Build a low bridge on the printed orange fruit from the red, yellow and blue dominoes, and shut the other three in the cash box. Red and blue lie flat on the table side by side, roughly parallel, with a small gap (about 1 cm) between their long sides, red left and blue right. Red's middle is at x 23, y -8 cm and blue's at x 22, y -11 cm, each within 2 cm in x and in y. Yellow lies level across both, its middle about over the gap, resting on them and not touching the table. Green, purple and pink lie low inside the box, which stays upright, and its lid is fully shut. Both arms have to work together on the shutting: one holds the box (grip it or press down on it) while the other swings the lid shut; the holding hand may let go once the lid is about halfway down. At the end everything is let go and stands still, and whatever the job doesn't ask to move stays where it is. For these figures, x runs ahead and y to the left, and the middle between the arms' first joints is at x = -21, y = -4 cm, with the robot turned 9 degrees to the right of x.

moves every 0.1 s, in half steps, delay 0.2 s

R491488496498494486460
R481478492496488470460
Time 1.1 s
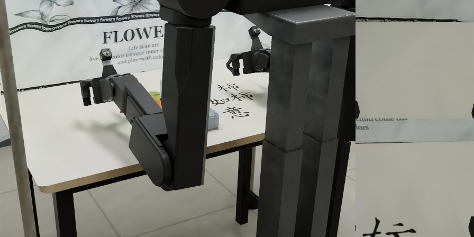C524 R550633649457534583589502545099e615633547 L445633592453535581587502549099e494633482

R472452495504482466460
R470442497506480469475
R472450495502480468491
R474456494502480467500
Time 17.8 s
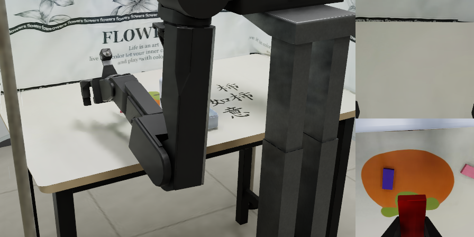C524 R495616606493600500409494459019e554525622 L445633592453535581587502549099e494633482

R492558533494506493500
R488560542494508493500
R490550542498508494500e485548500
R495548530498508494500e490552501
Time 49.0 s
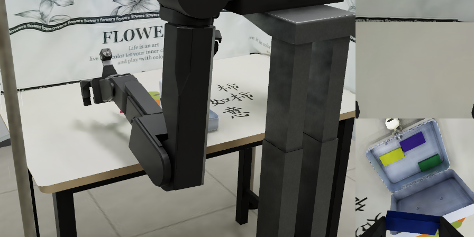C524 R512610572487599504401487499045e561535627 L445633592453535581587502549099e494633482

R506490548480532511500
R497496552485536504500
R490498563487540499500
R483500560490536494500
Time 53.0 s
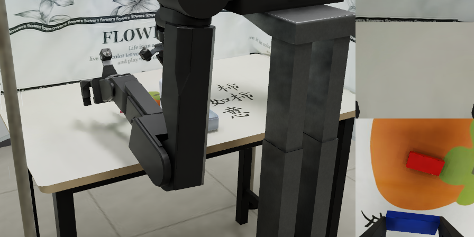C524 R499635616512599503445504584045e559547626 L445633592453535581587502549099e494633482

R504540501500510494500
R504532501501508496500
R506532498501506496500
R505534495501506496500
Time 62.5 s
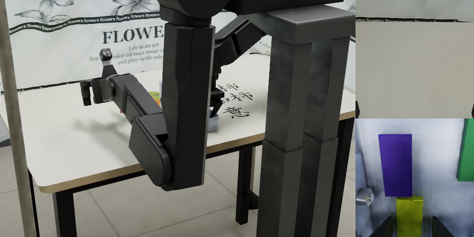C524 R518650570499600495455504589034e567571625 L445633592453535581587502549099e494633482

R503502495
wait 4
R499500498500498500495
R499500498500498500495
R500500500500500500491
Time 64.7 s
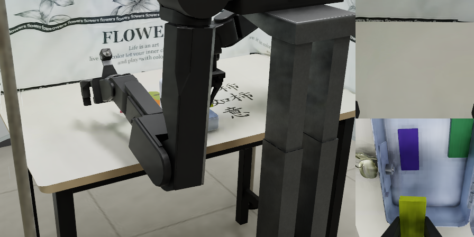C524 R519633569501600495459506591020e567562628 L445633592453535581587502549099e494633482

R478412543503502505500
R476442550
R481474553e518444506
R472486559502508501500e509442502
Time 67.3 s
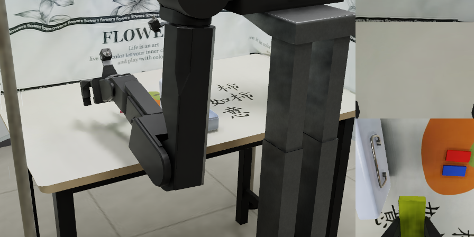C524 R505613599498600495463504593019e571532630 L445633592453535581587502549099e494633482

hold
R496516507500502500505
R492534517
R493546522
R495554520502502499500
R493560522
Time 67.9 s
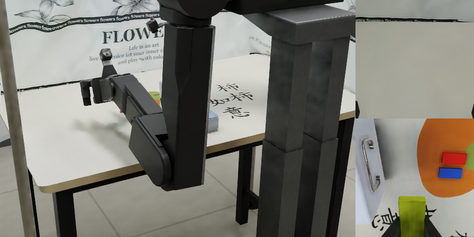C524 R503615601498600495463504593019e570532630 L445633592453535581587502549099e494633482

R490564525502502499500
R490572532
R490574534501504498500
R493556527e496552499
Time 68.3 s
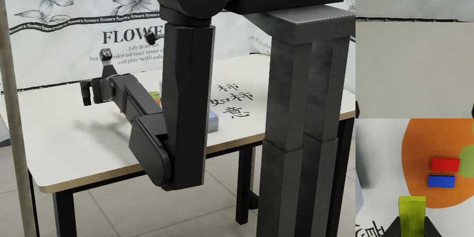C524 R501625606497600496464502593019e568539630 L445633592453535581587502549099e494633482

R493544522e500546500
R490538517499504502500
R488542524
R491544519
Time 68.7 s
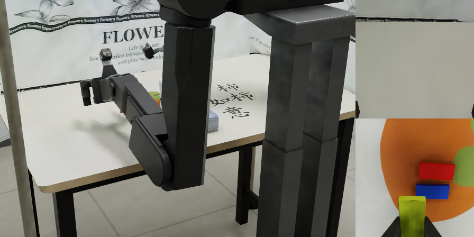C524 R500635611499600497466502594019e565547629 L445633592453535581587502549099e494633482

R493546512502502499500
R499540511
R501534504e501536498
R503530503e506534498
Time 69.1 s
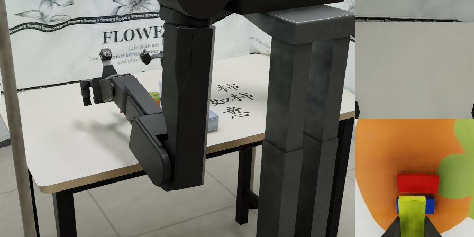C524 R497641615497600498467501594019e564551628 L445633592453535581587502549099e494633482

R501528496
R499520502
R496518501501502502500
R497522497
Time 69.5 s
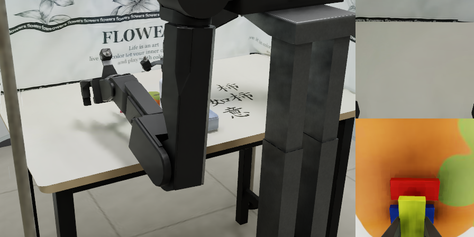C524 R498646617498600499467501595019e563555628 L445633592453535581587502549099e494633482

R500524494
R501518496
R501512496
R503508495
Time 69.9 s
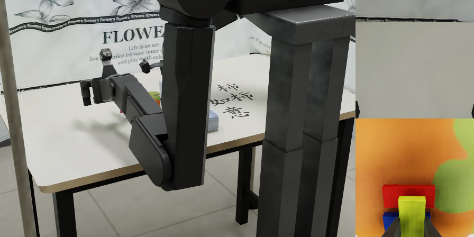C524 R497648617497600499468500595019e563557627 L445633592453535581587502549099e494633482

R502508493
R502508493
R501504498
hold
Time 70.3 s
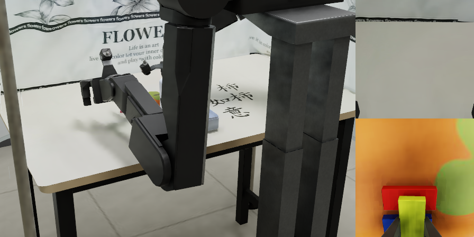C524 R497649617497600499468500595019e563557627 L445633592453535581587502549099e494633482

hold
R499500498501500502527 L501494479
R499500498501500502527 L501488458
R501490498500500500517 L504480435
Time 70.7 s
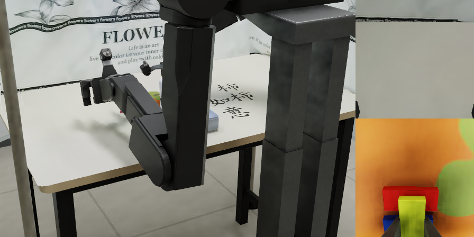C524 R497650617497600499468500595024e563558627 L445633592453535581587502549099e494633481

R501478502 L496472422
R501470502 L496468429
R489466497501502502500 L497470435
R478458495501506504500 L500470438
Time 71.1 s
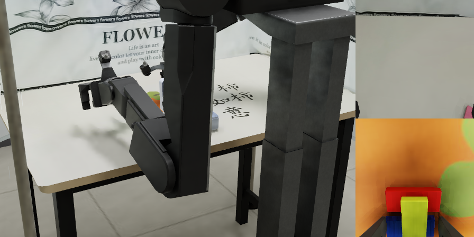C524 R497649616498600499467500595045e563558627 L446632581454536581587501549099e496631471

R458470482500510506500 L500478459
R442482468500512508500 L498486484
R440494460500508506500 L499490498
R453502463497506505500e473526482 L498490501
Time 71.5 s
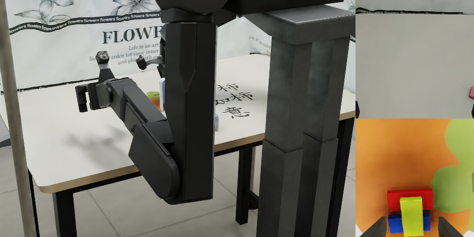C524 R493645615495600501474498597045e562557627 L446629571453536581587502549099e497627461

R456510472497512503500e477534481 L498490501
R445510471498516507500 L498490501
R433500464500516508500 L498492501
R439494464498514509500 L498494501
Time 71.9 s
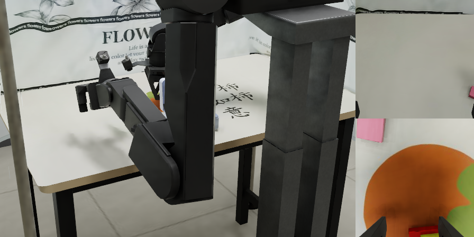C524 R484645608492600499479499598045e556561624 L446629571453536581587502549099e497627461

R454496475498512507500
R465498486499512504500
R470496487499510502500
R473494484499508502500e488518487
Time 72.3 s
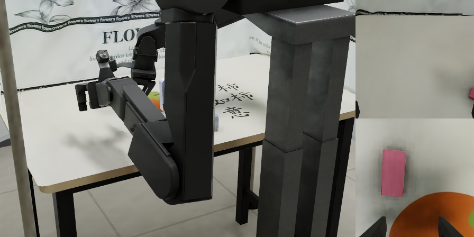C524 R473645602487599500489499599045e548564618 L446628571453536581587502549099e497627461

R478498485497508503500e493520487
R482506488497506505500
R484504496501506502500
R484500494
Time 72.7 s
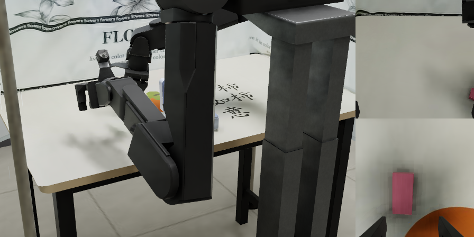C524 R468645599484599500495500600045e546568615 L446628571453535581587502549099e497627461

R483502490499504502500
R485504491499506502500
R491502496
R493498498
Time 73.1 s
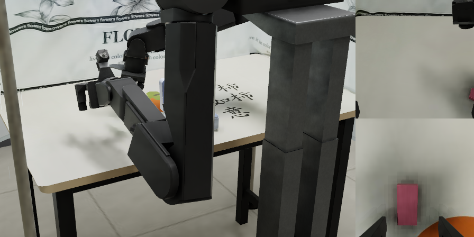C524 R465646597483599500498500600045e544569614 L446628571453535581587502549099e497627461

R496496499
R496498501
R496498501
R496498501
R496498499
R498496499
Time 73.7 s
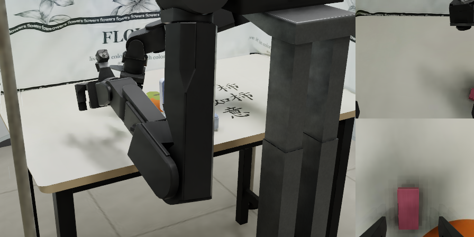C524 R464646597483599500500500600045e543569613 L446628571453535581587502549099e497627461

hold
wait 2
R499508498
R501516496
R502520493
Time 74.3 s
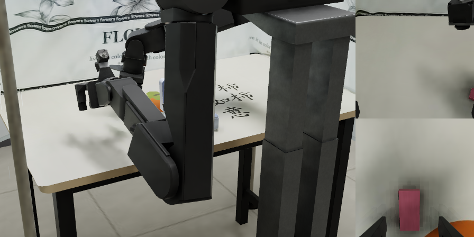C524 R464646597483599500500500600045e543569613 L446628571453535581587502549099e497627461

R506524492
R505518495
R504518499
R504522501
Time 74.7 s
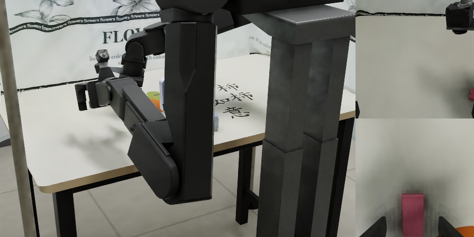C524 R464648596482598499500501600045e543571612 L446628571453535581587502549099e497627461

R506526498e502524493
R508524498e505522495
R505514495
hold
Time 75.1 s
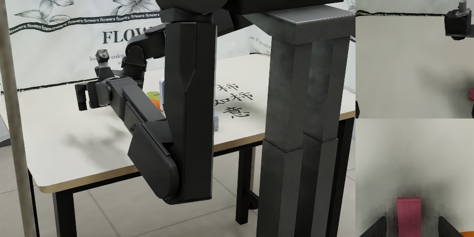C524 R463650597482598501500499600045e543572612 L446628571453535581587502549099e497627461

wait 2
R501500502500500500495
R500500500500500500495
R500500500500500500491
R500502500500500500491
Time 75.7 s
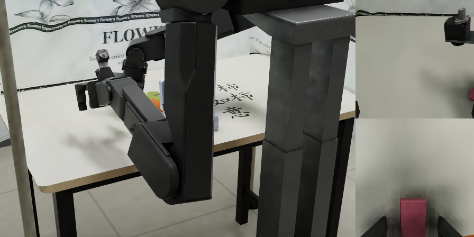C524 R464651596482598500500500600044e543574611 L446628571453535581587502549099e497627461

R500502500500500500491
R500500500500500500491
R500500500500500500491
R500500500500500500491
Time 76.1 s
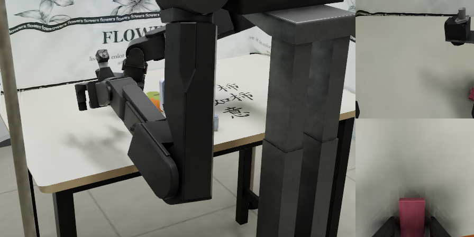C524 R464651596482598500500500600028e543574611 L446628571453535581587502549099e497627461

R500500500500500500494
hold
hold
hold
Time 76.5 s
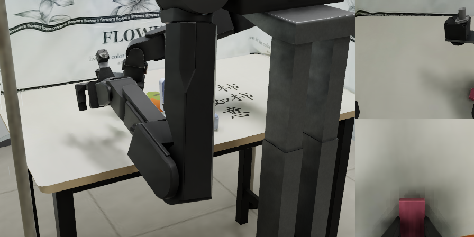C524 R464651596482598500500500600019e543574611 L446628571453535581587502549099e497627461

R500490500
R500478500
R504444499502488501500
R508412500504474501500
R512394497505466505500
R520404499505466505500e533448539
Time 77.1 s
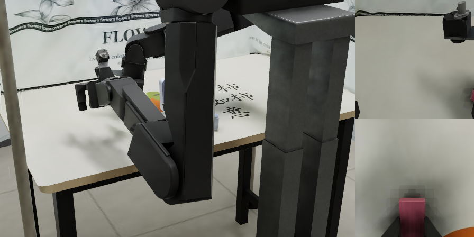C524 R464646594484599499494500600019e543571612 L446628571453535581587502549099e497627461

R529424478501464504500e533462533
R525432469502464508500
R527436468504464507500
R525440471503464510500
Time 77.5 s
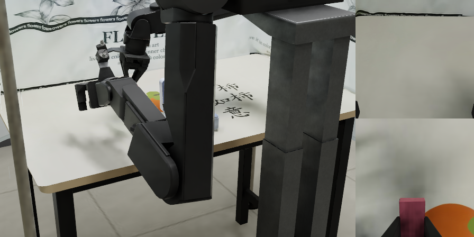C524 R467629590482598497469497595019e547561618 L446628571453535581587502549099e497627461

R527450470502466508500
R526456473504470507500
R528458472506468509500
R534460471506466509500
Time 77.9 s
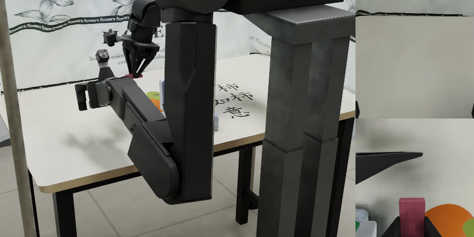C524 R471619581478597493446494584019e549555621 L446628571453535581587502549099e497627461

R543466474507464504500
R545472476509464504500
R547480482509468502500
R548490485508472500500
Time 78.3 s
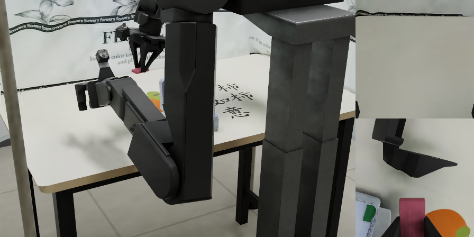C524 R476612574476597491427488567019e551550622 L446628571453535581587502549099e497627461

R542496493508478498500
R538500496507482496500
R532502502508486498500
R528504505506488498500
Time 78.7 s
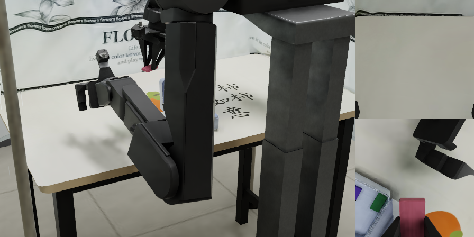C524 R483610569477597491415485551019e552547623 L446628571453535581587502549099e497627461

R529504507505492497500
R527502509505492497500
R527502507505492497500
R525504510506492498500
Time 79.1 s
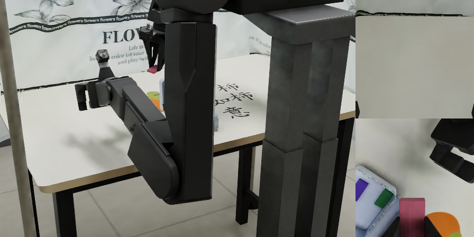C524 R486610567478597491411484543019e552545623 L446628571453535581587502549099e497627461

R521504511506494498500
R516502512e507480504
R513502511e507482504
R513502511
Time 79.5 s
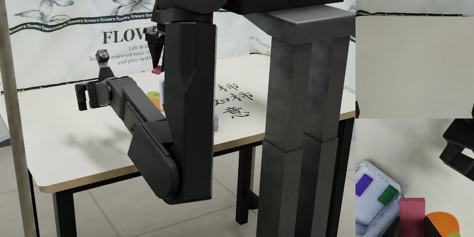C524 R488610566479597492409484538019e552545623 L446628571453535581587502549099e497627461

R514504507
R513504509
R508500508
R504500507
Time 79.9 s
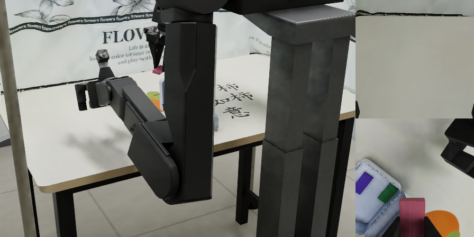C524 R489610567479598493409484537019e552543623 L446628571453535581587502549099e497627461

hold
hold
hold
hold
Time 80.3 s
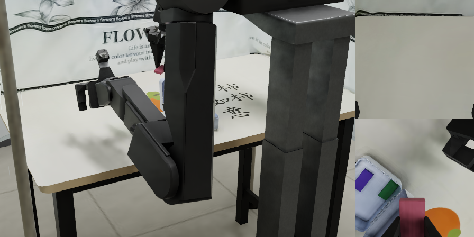C524 R490611568480598493409484538019e553543624 L446628571453535581587502549099e497627461

hold
R517506487501490498495
R533514477505480497505
R545522466507472494500
R544524464507470494500
R540524463507472496500
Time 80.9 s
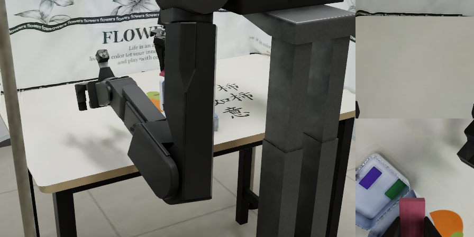C524 R494612565482598494406485530019e552543623 L446628571453535581587502549099e497627461

R535524462505474497500
R538530463505468495500
R541540467504462493500
R541552481504462491500
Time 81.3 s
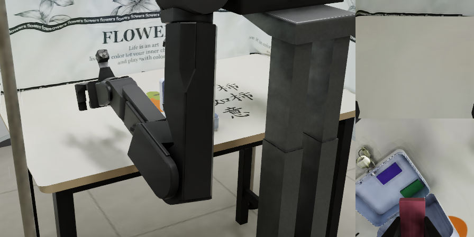C524 R501616563486599497402486515019e552543623 L446628571453535581587502549099e497627461

R536556495504462491500
R522552507502470493500e501544498
R512546515503478495500e506546500
R503544520499484496500
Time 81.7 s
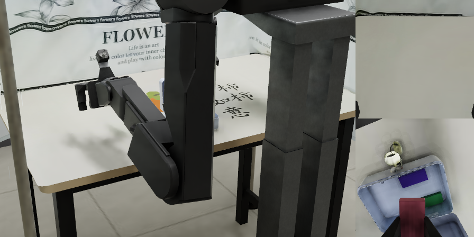C524 R511626562492600499402492483019e550546622 L446628571453535581587502549099e497627461

R502542531501486496500
R503550534503488495500
R503554528501488496500
R506552521498492494500
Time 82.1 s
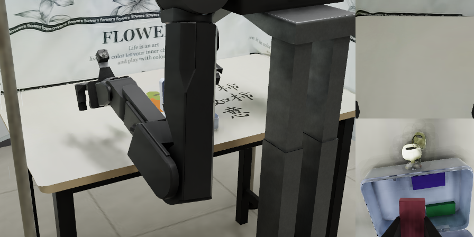C524 R513633566495600500406496466019e552553623 L446628571453535581587502549099e497627461

R503542520499494496500
R497524511
R493520504
R490522503500500500500
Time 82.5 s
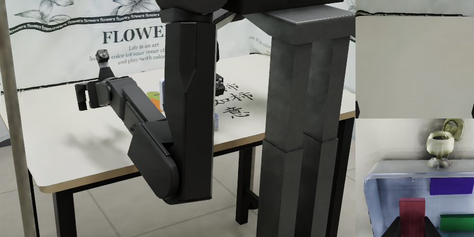C524 R515642571499600500410499457019e554559623 L446628571453535581587502549099e497627461

R494524502
R494522500
R494520500
R494522500
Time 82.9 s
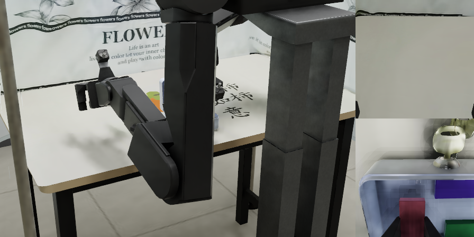C524 R515645572499600501410500457019e554562622 L446628571453535581587502549099e497627461

R496522501
R496518501498500501500
R496512501
R498508501e495500497
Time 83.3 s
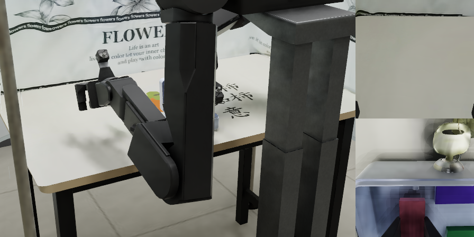C524 R515648573499600500410499456019e555564622 L446628571453535581587502549099e497627461

R498506499e493500498
R498506501
R494504502
R496500499
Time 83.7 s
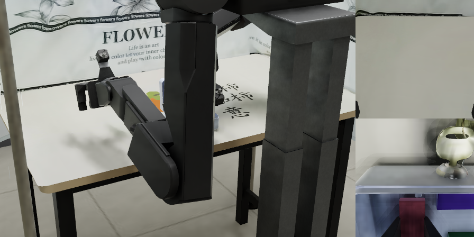C524 R515649572499600499410499456019e555564622 L446628571453535581587502549099e497627461

R495500497
R497500497
hold
R500500500500500500517 L523502492498504499460
R500500500500500500517 L547504483493506498460
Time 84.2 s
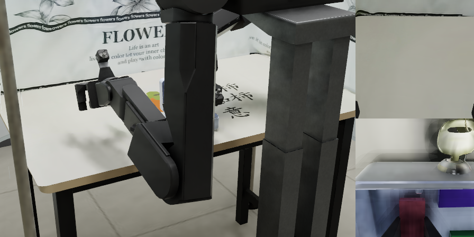C524 R515649573499600500410499457019e555564622 L446628571453535581587502549099e497627461

R499492498500500500511 L568504474493508498460
R500482500 L580506473493510496460
R501474498 L585506476492510494461
R496478501 L557500487497508495477
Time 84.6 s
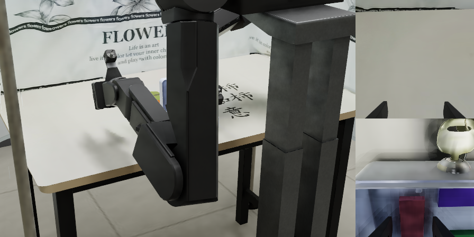C524 R515649573499600500410499457035e555564622 L453628567456539581589504546040e500626457

R500462494 L556502485497508495495
R501442489 L565504481495508495500
R496428491 L584510474494510493500
R494446493 L562506484497506495500
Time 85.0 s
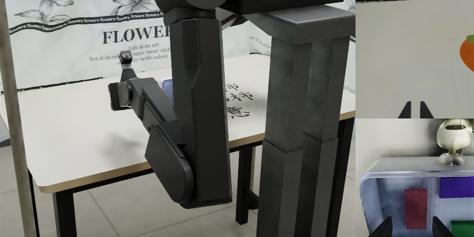C524 R516644573501600500409501458035e554560623 L464629564462543582591504540008e505623452

R497444490 L559504487497508495500
R499430488 L571504486495510495500
R491416496501496504500 L583508478492510492500
R492440494 L562506484496508491500
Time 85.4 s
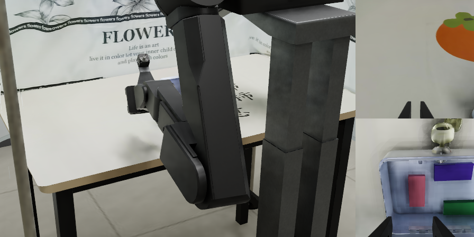C524 R516636573501600500409501459035e554553624 L475630561467547582593504535008e510621447

R493450498501494504500 L557504489498508494500
R494444500 L567510489495510495500
R486430510 L585516486492512492500
R488450509 L558508491497506495500
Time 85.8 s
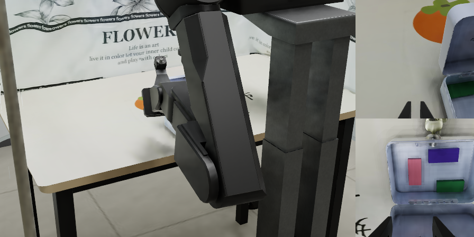C524 R515623574500600501409501459035e554540624 L488632557475552582596504528008e516617442

R488468518 L555510496498508492500
R486472526 L564514500496510493500
R471476547 L549514499497506495500
R466480561501506504500 L524510498498502494500
